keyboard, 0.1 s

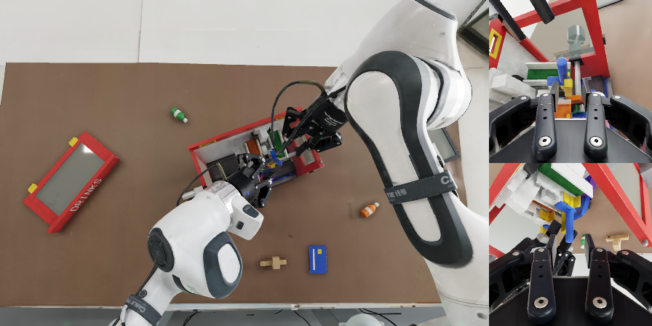R 123 605 125, -39 84 -37, 89 25 -38, 35. L 74 668 85, 58 66 47, 32 35 -88, 33. Camera 890, 2 99 14, 100 -2 0

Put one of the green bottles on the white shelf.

R> f1 x1 L> a4 r3 s3 x1
